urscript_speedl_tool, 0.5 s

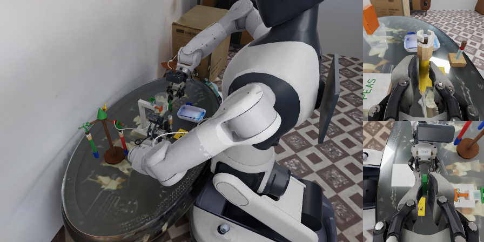R -51 678 833, -37 60 -71, -89 -2 45, 6. L -59 802 816, 47 5 88, 88 -6 -47, 15. Camera 958, 0 69 72, 100 0 0

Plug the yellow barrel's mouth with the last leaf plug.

speedl(in_tool([0.003, -0.006, 0.018, 0.00, 0.05, 0.03]), a=5) # right
rq_move(255) # right
speedl(in_tool([0.000, 0.001, 0.001, 0.00, 0.00, 0.00]), a=5) # left
rq_move(255) # left
